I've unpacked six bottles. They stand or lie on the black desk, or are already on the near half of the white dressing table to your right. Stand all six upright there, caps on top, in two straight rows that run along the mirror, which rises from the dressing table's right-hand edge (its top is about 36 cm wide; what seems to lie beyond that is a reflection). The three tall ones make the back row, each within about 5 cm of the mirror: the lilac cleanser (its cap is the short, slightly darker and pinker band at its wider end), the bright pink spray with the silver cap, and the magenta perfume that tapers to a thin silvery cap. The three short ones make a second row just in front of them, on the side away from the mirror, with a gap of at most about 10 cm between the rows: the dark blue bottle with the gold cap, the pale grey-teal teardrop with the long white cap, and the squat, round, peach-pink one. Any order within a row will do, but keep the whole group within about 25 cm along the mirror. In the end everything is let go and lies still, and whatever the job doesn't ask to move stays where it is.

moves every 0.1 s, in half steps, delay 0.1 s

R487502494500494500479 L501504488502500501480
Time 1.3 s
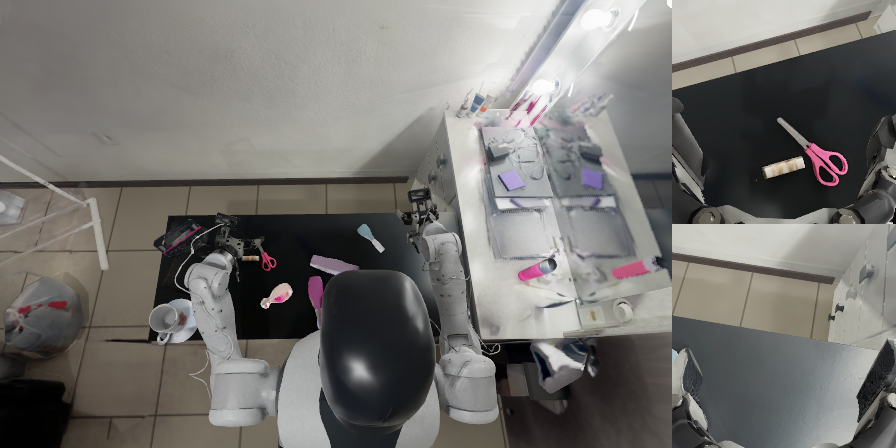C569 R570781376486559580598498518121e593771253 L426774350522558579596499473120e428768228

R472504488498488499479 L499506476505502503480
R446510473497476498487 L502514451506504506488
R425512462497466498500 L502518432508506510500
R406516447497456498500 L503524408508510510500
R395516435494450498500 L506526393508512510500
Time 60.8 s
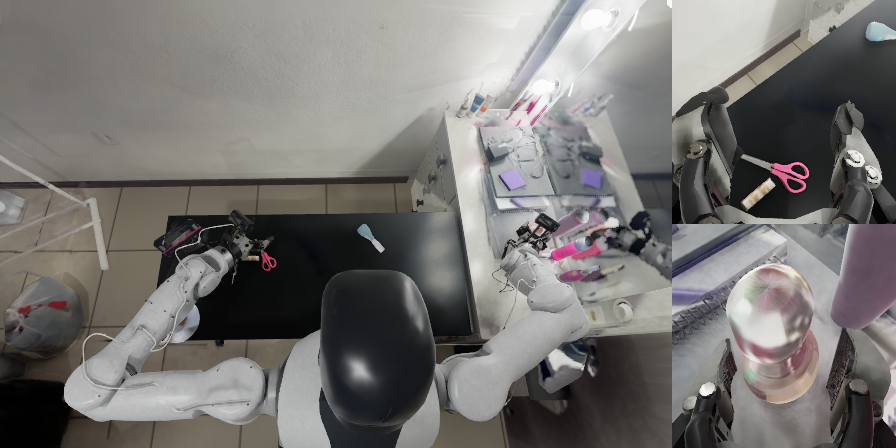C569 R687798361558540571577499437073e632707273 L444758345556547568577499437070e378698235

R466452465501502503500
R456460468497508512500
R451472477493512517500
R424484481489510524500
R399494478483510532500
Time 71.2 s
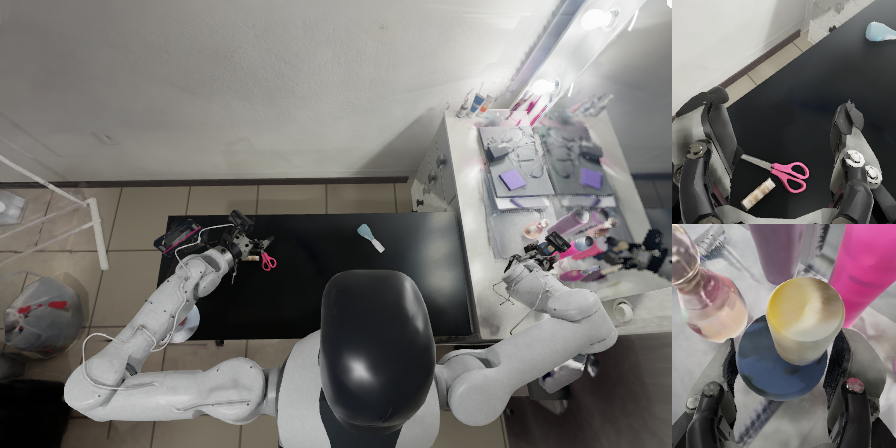C569 R689794340567545558565500424068e635694268 L444758345556547568577499437070e378698235

hold
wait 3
R493488493
R484478487
R471460478502502501500
R460448471502504504500
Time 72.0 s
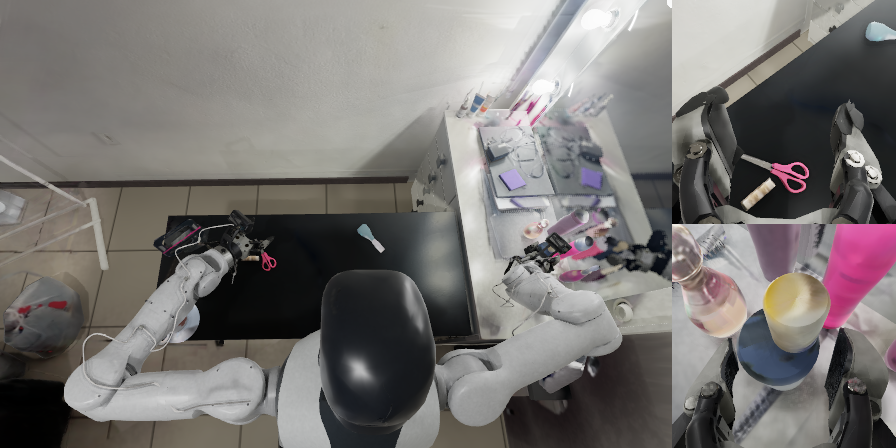C569 R686791336568545558565500424070e635689264 L444758345556547568577499437070e378698235

R443450474511514517500
R432458476519522529500
R411474482522524539500e516480436
R397488484522526543500e519498436
R385500493523524549500
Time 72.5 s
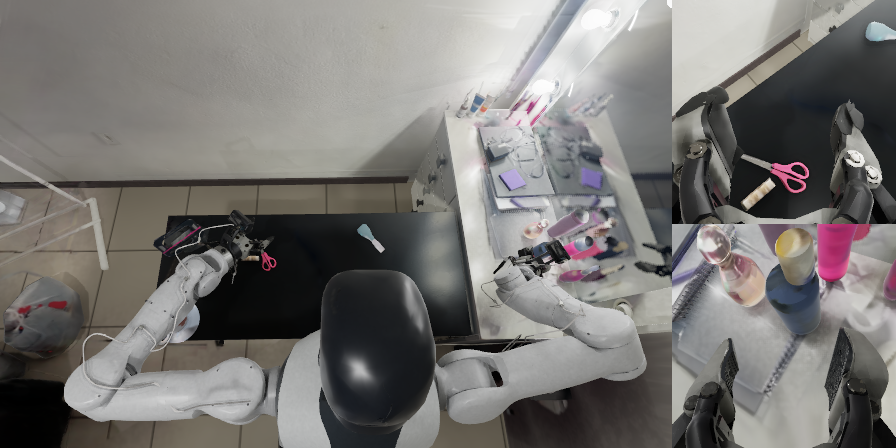C569 R667783329565556551545526415070e637682254 L444758345556547568577499437070e378698235

R381506498523522549500
R377514500520522549500
R374518505517520550500
R371518510516518552500e521570468
R370518512516518552500e519588467
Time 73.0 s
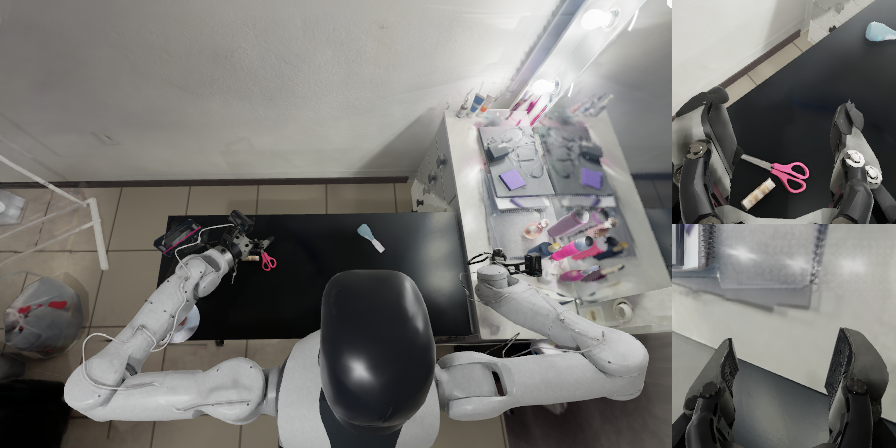C569 R637787328547573550509552415070e641692244 L444758345556547568577499437070e378698235

R373518514514520550500
R377516514512518551500
R377514514511516553500e494614477
R379510516510516550500
R372506518504516551500
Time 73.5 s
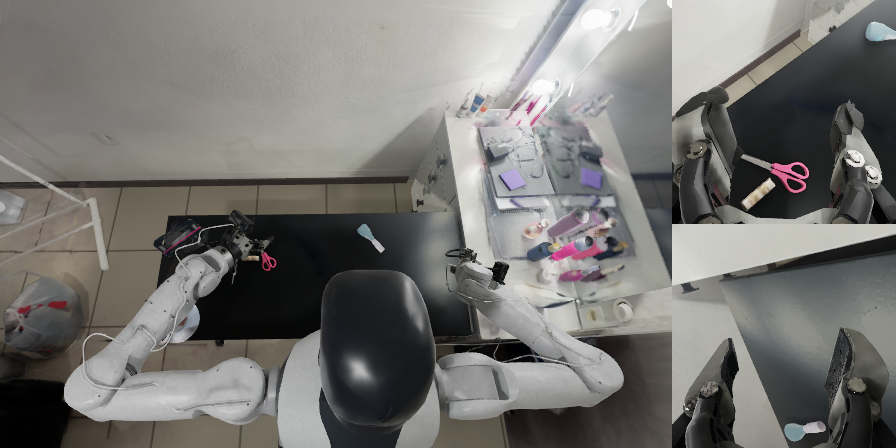C569 R606792331520583552470556422070e641719239 L444758345556547568577499437070e378698235

R363504522503514553500e460620507
R363498529501512549500e450608524
R369500528496510545500
R369498535494510544500
R372502537493512543500
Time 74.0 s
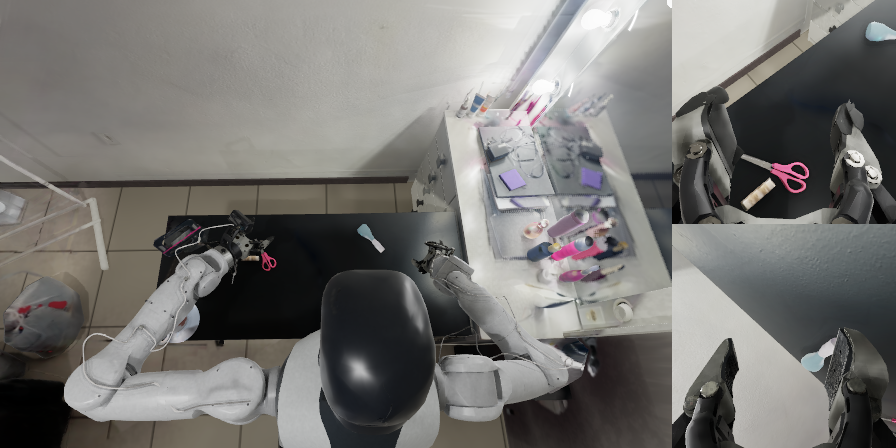C569 R571793337489586549442534426070e628747244 L444758345556547568577499437070e378698235

R373506543491512539500
R376510545486512536500
R395516545483512529500e431534567
R415522544484512523500e442518562
R448522535488508514500
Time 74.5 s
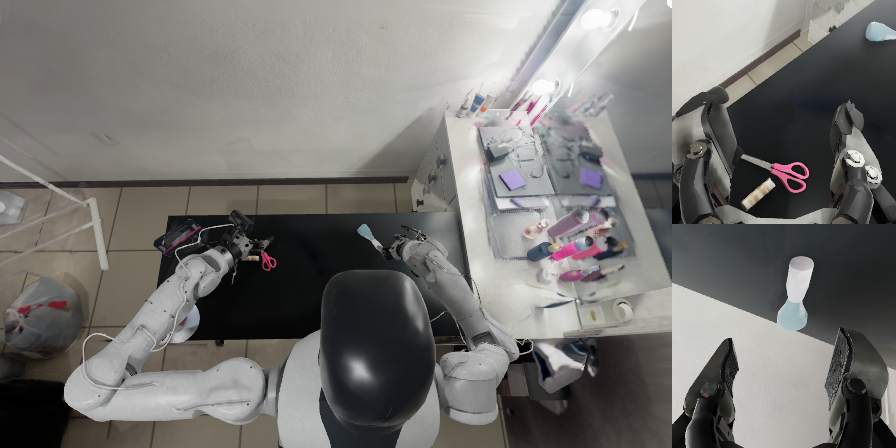C569 R543797348468585542427506432070e611761257 L444758345556547568577499437070e378698235

R467520524490506508500
R488510514495504504500
R495502504
R502502501
hold
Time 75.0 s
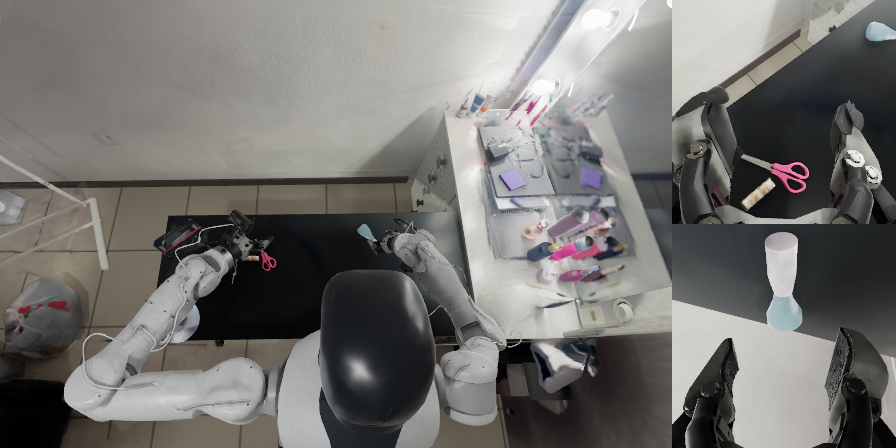C569 R539799351466586539425500434070e605762262 L444758345556547568577499437070e378698235

R499506504500500500506
R494512508500500500506
R485522519
R477530528502500501500
R471536533e478498526
R469540535e473498530
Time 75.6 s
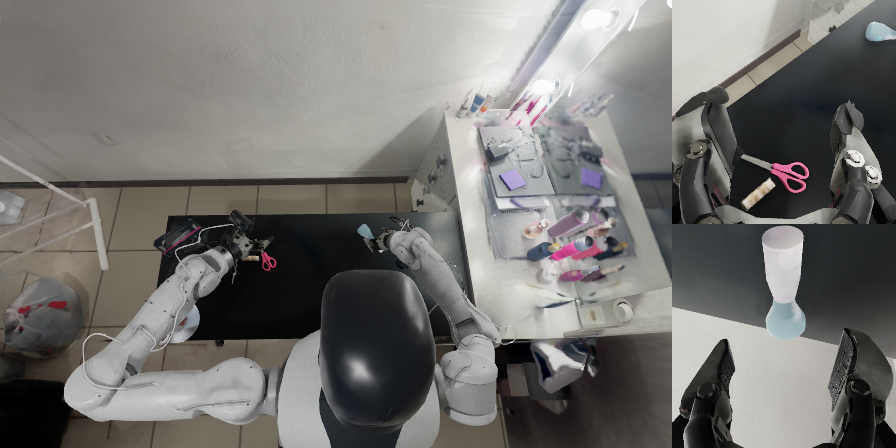C569 R534805356465585540425500434075e601763265 L444758345556547568577499437070e378698235

R472538534
R472534532
R480526523
R487516516
R494508508
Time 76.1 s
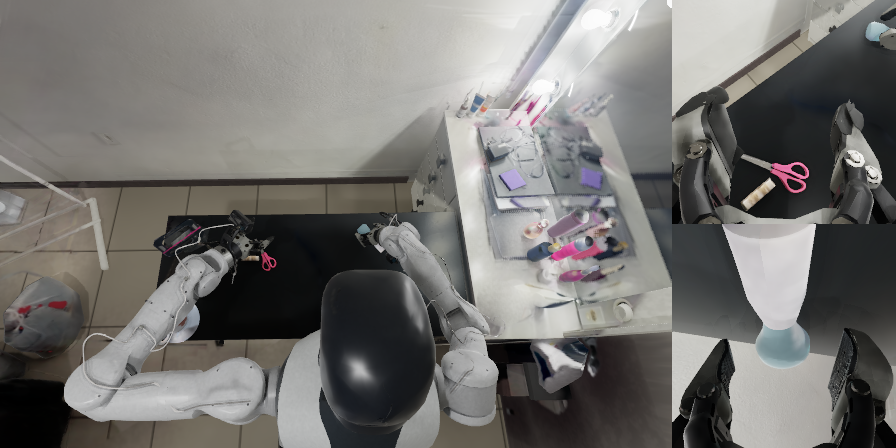C569 R529812362465585539425500434075e595763270 L444758345556547568577499437070e378698235

R498502503
hold
hold
R502502501500500500460
R500502500500500500460
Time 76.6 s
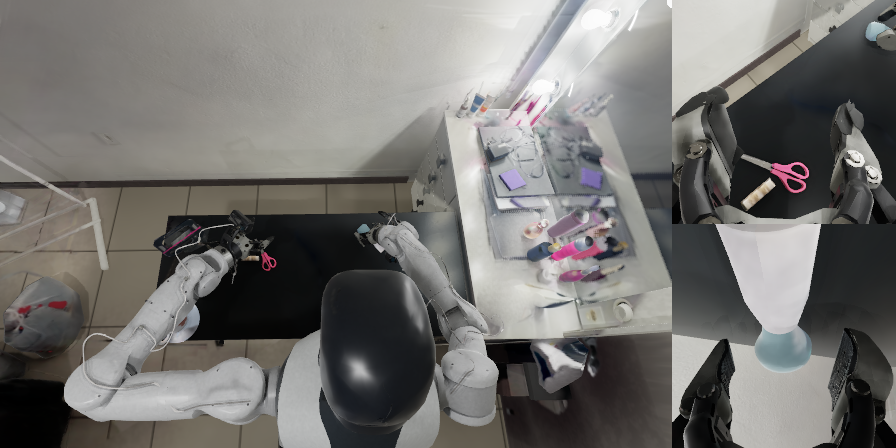C569 R528813363465585539425500434070e594763271 L444758345556547568577499437070e378698235

R500500500500500500460
R500500500500500500460
R500500500500500500460
R500500500500500500460
R500500500500500500460
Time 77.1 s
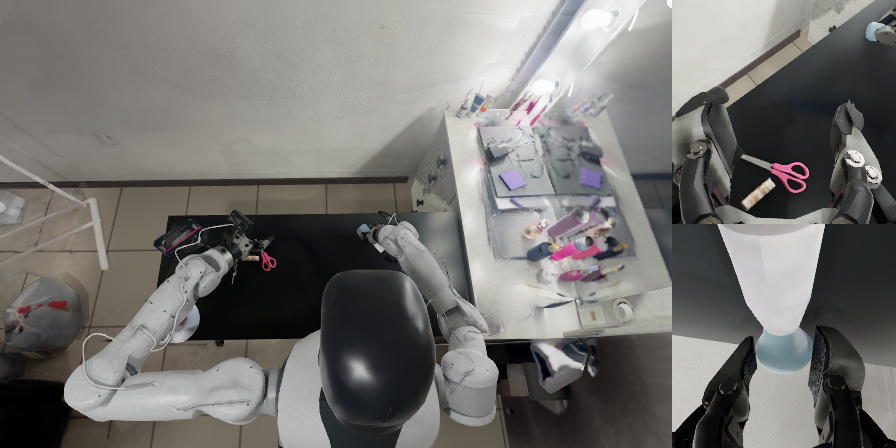C569 R528813363465585539425500434041e595762271 L444758345556547568577499437070e378698235

R500478500
R500456500
R499422504
R501402506
R500432507
R500472507
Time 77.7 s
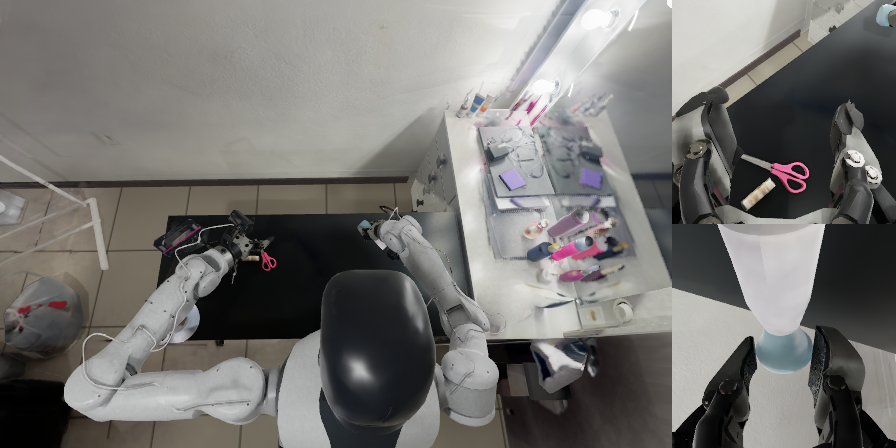C569 R528799363466585539425500434041e595761273 L444758345556547568577499437070e378698235

hold
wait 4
R502488501506496499490
R504478501511492498490
R519468501521486494490
R532466499526484491490
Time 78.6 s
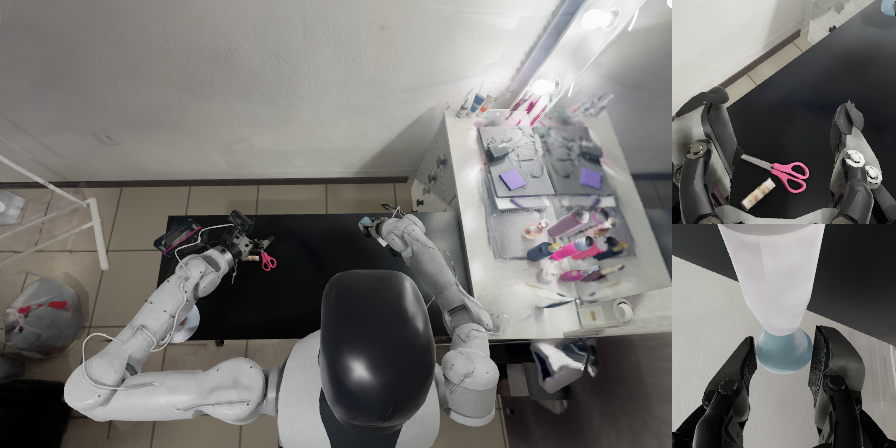C569 R530793363464582544429507430041e600759271 L444758345556547568577499437070e378698235

R557474497529482486490
R574482497532480481490e578476458
R607498492532480473490
R623508486531480468490
R632516482527484463490
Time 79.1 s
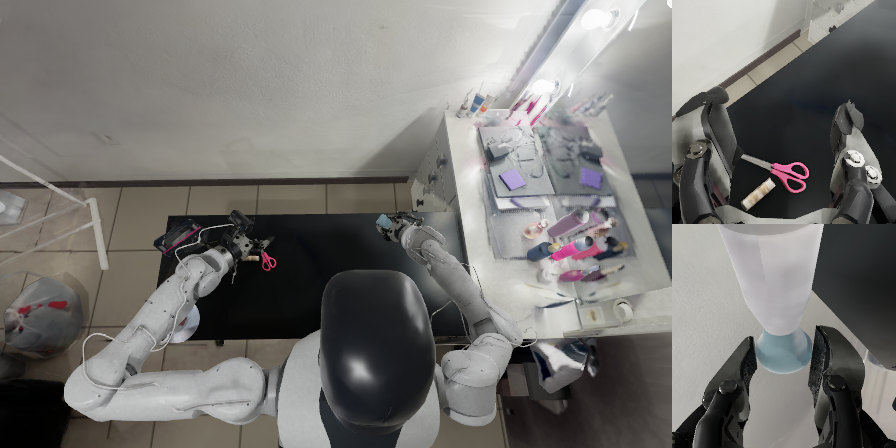C569 R548788363469574560445537425041e616753263 L444758345556547568577499437070e378698235

R631516479523486462490
R631518477518490459490
R633518478513492456490
R628514477509494453490
R629512476506496451490e535444461
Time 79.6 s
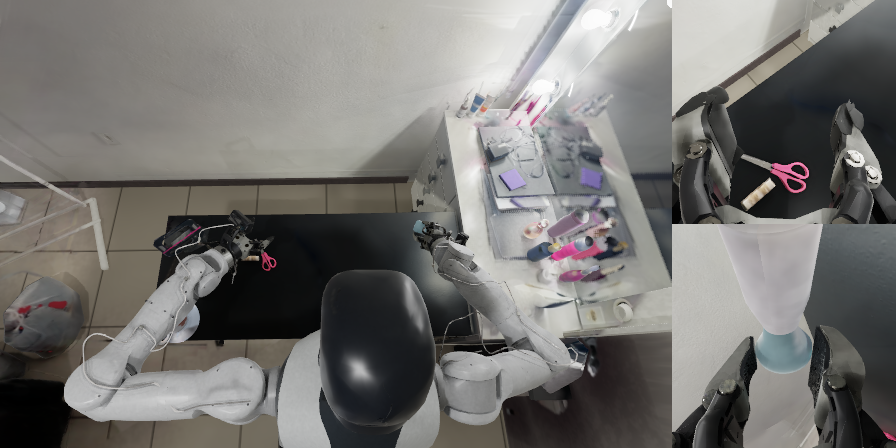C569 R581791359488570571472566430041e634738249 L444758345556547568577499437070e378698235

R625512471503498449490e528448466
R628508470501500448490
R626504469498504446490
R624504465494506443490
R616502459493508445490
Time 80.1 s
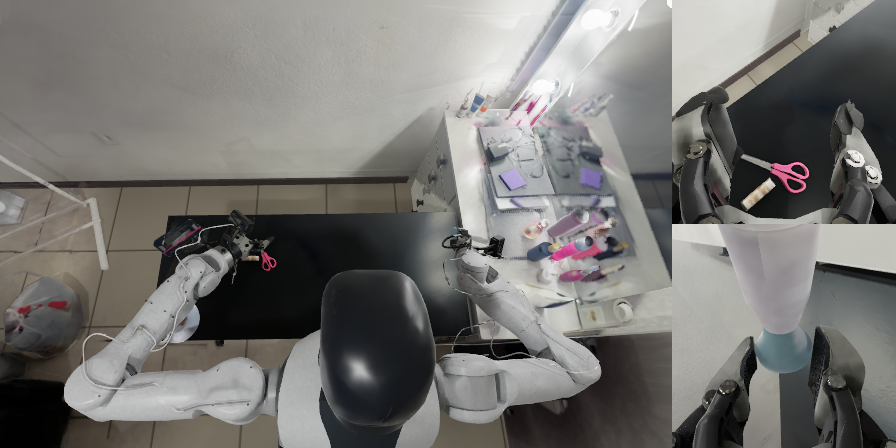C569 R618792352526565572509572431041e641724242 L444758345556547568577499437070e378698235

R615500457492510447490
R611502449489512447490
R613502443488514446490
R611502435485512447490
R611502430484512448490
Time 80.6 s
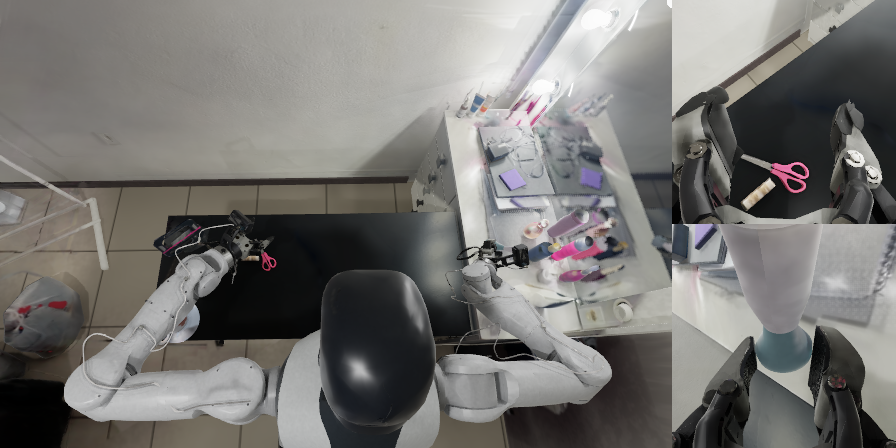C569 R647790339561549562533556424041e642718240 L444758345556547568577499437070e378698235

R609502426482510452490
R606504424479508455490
R589504435481504463490
R572506450483500472490
R559506462484496480490
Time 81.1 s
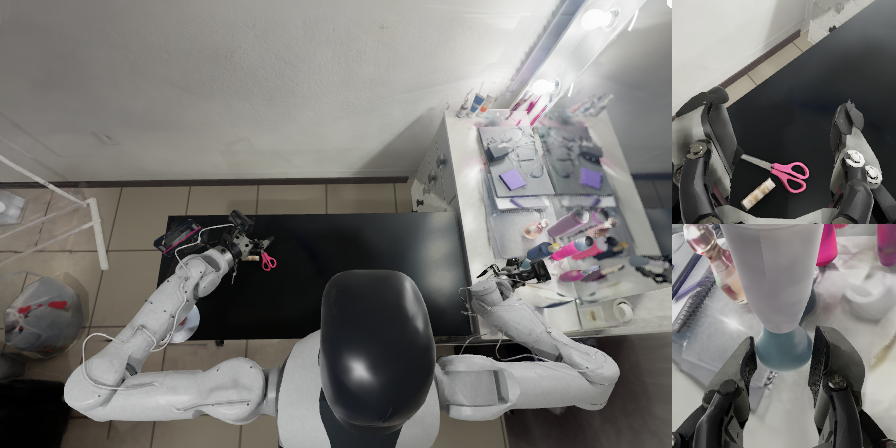C569 R671791323578532553545530416041e643712239 L444758345556547568577499437070e378698235

R554508466484494484490
R548508474483490489490
R542508480482488491490
R538506482483490493490
R534506484483490496490
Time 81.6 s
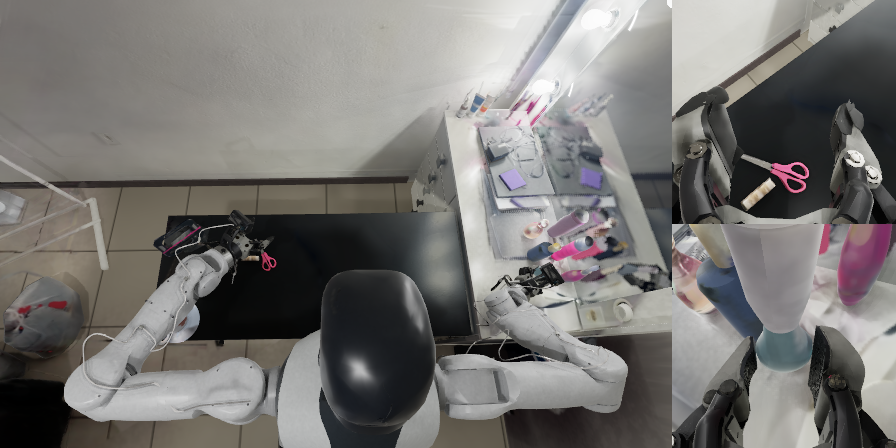C569 R681793318576533555554514417041e644706239 L444758345556547568577499437070e378698235

R529502488485490497490
R525502488485492497490
R519504489487492498490
R518504491487492498490
R514506493487490501490
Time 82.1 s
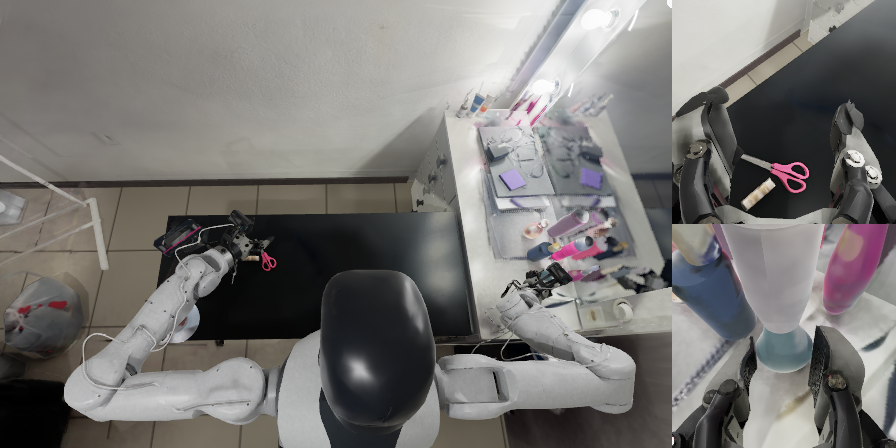C569 R685794316572539557560505420041e643700239 L444758345556547568577499437070e378698235

R511508495487490501490
R508514496490494501490
R505522496493496500490
R503526499
R504528498
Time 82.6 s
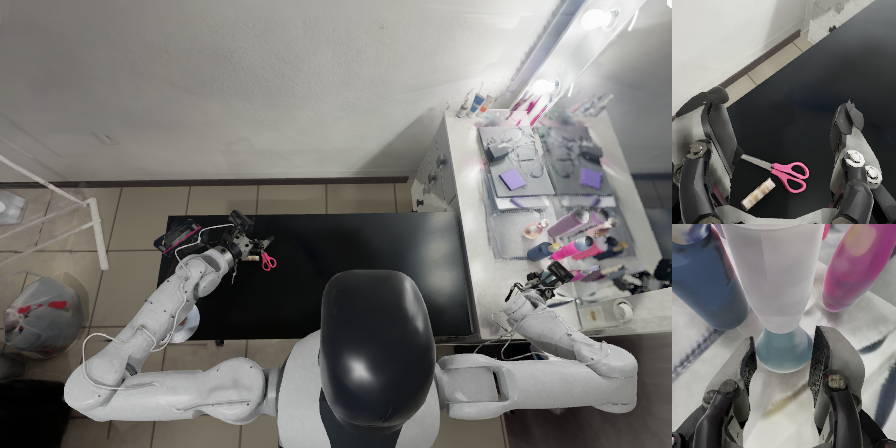C569 R686797316568545558565500424041e643698240 L444758345556547568577499437070e378698235

R504524498
R504518498
R504512498
R504510498
R504506498
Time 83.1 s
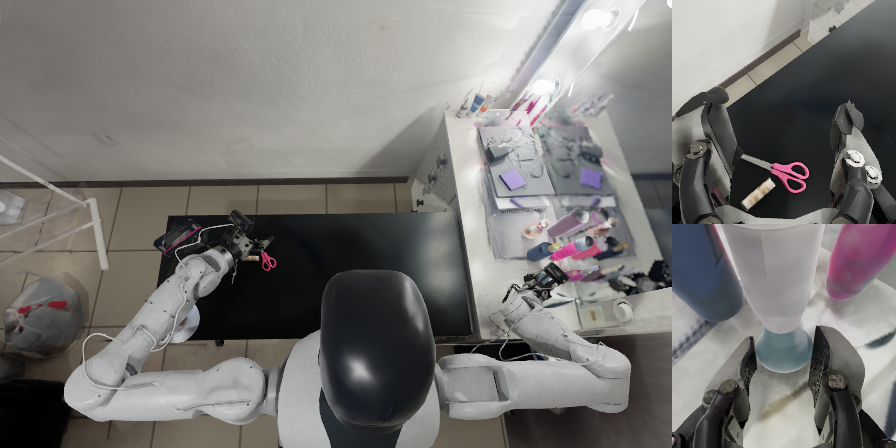C569 R686802316568545558565500424041e644703239 L444758345556547568577499437070e378698235

R503504499
hold
hold
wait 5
R499500497500500500516
R499500497500500500516
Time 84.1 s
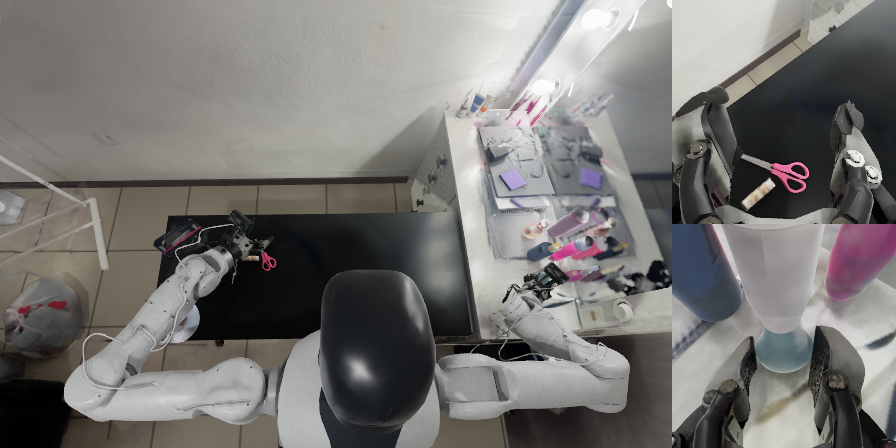C569 R687803316568545558565499424041e644704239 L444758345556547568577499437070e378698235

R500500500500500500513
R500498500
hold
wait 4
R493490493
R483478486
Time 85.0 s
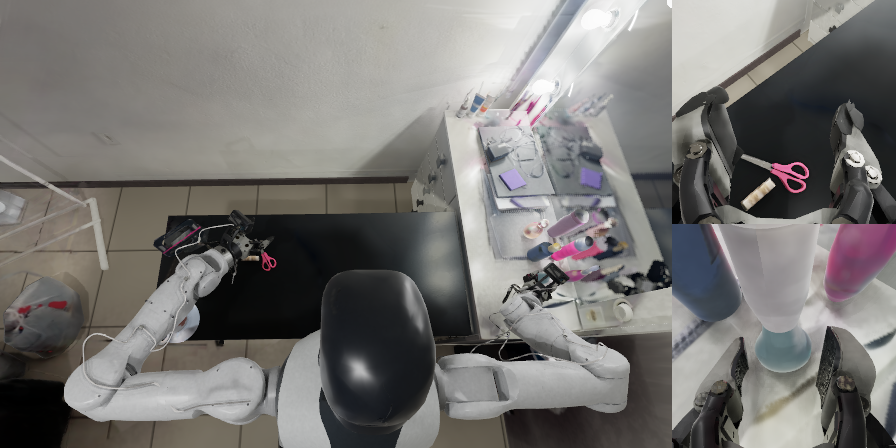C569 R687802315568545558565500424055e643703239 L444758345556547568577499437070e378698235

R471466478
R464458471
R452472482491490496500
R442490497486484493500
R438498524486480493500
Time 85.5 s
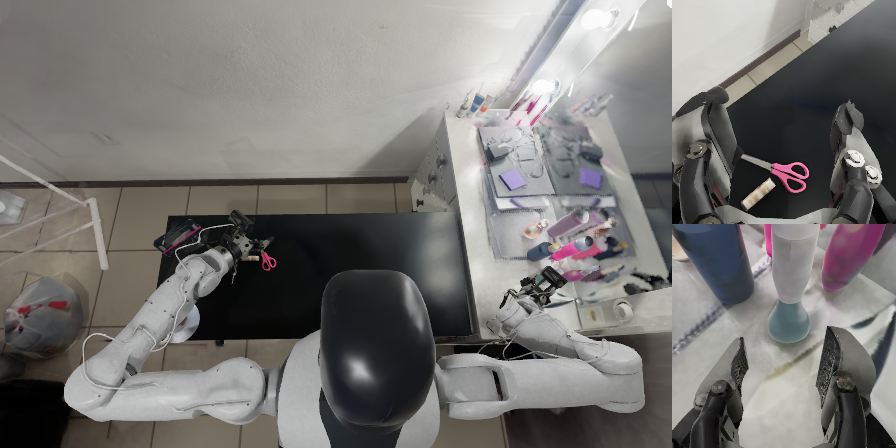C569 R678795311567546559568495426055e643693240 L444758345556547568577499437070e378698235

R442498548487476491500
R451492580491474492500
R456490598494472491500
R473486602502478489500
R483490594506484492500
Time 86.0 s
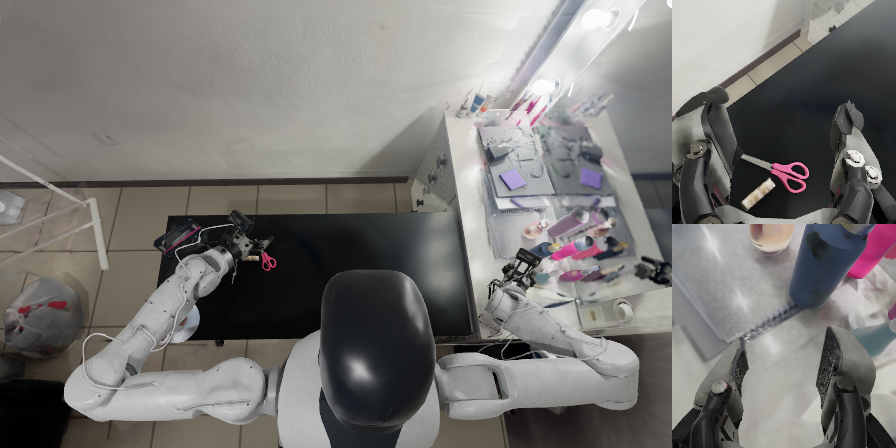C569 R665793328556546569582482445055e643698241 L444758345556547568577499437070e378698235

R487500578513492494500
R492502567521498494500
R487500549526502498500
R484482545531502497500
R483470522532502495500
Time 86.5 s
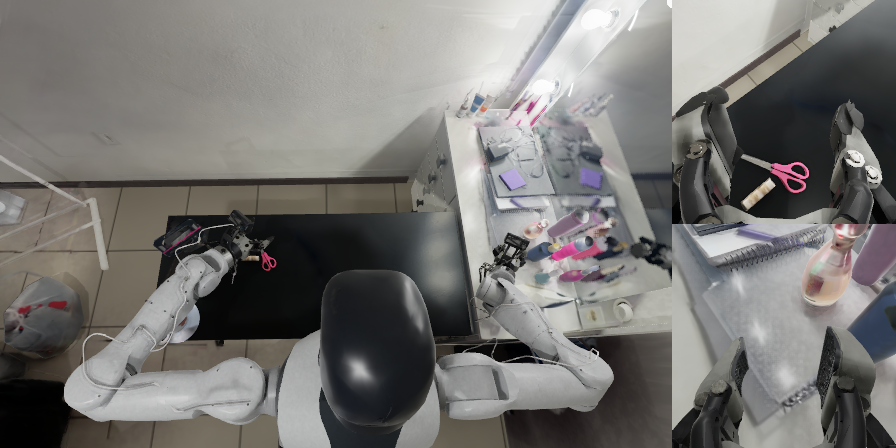C569 R660792345554531578584485448055e642719237 L444758345556547568577499437070e378698235

R483468501529504496500
R480470472528504494500
R476472453528504494500
R477478434524506492500
R477480422523508494500
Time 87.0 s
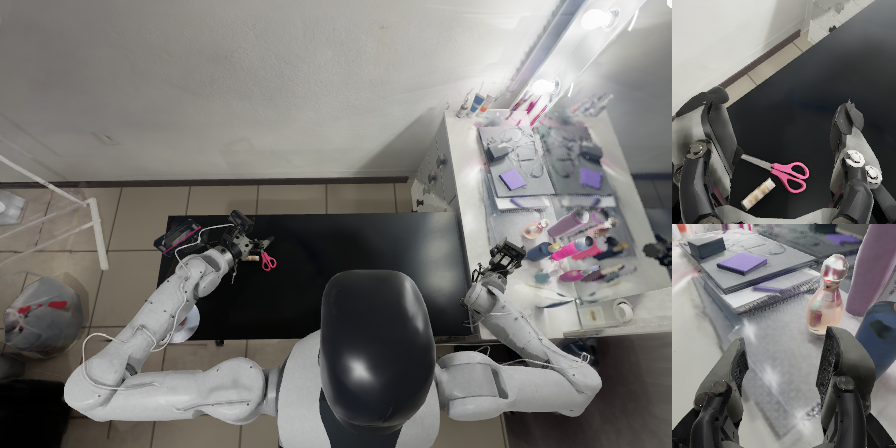C569 R655781340558502581581496442055e640727232 L444758345556547568577499437070e378698235

R480482422516508494500
R481482427512508493500
R485484447508506496500
R489492462504504498500
R496494481e494508477
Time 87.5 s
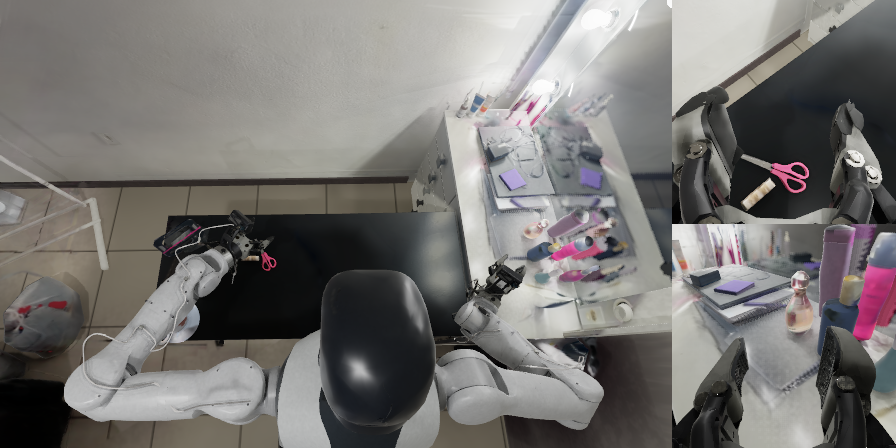C569 R650776324563489577578500437055e640726227 L444758345556547568577499437070e378698235

R500500493e493510481
R502502497
hold
hold
hold
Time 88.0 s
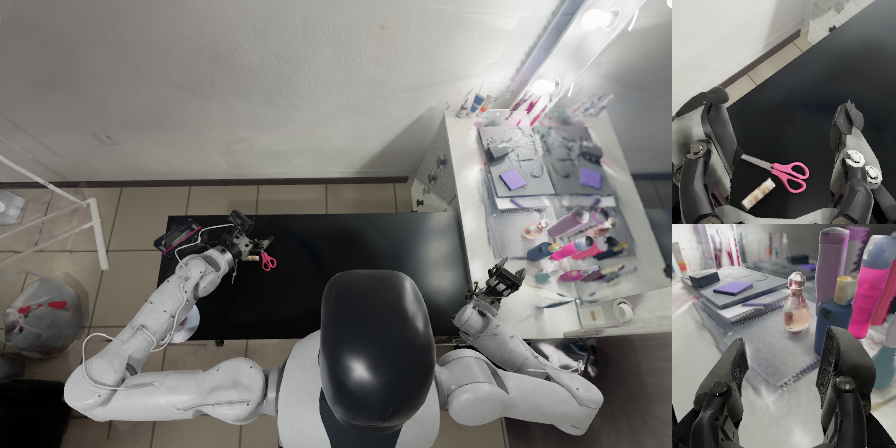C569 R650776323563490577578500437055e639727224 L444758345556547568577499437070e378698235

hold
hold
hold
hold
hold
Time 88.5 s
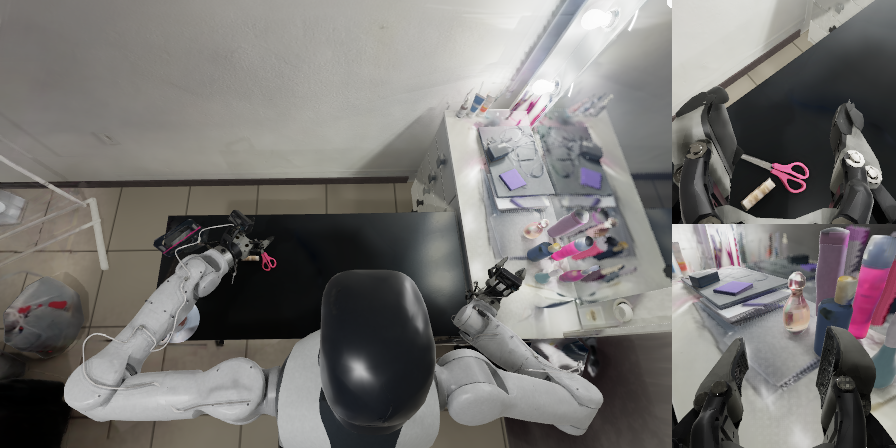C569 R650776323563490577578499437055e639727224 L444758345556547568577499437070e378698235

hold
hold
hold
hold
hold
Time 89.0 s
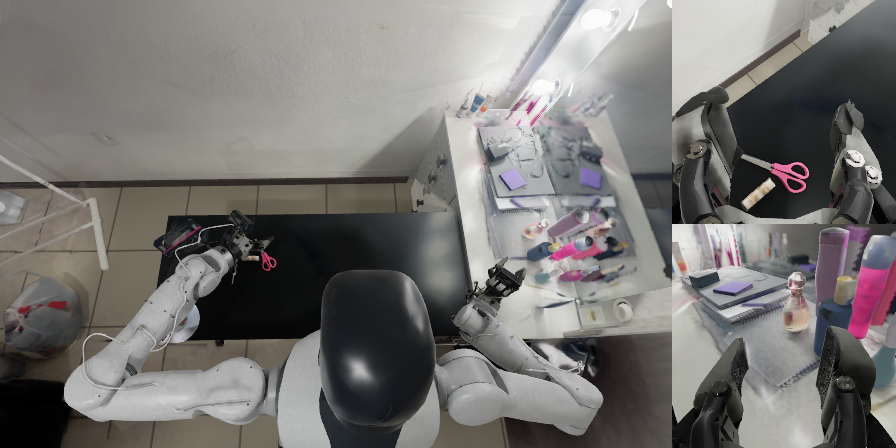C569 R650776323563489577578499437055e639727224 L444758345556547568577499437070e378698235

done
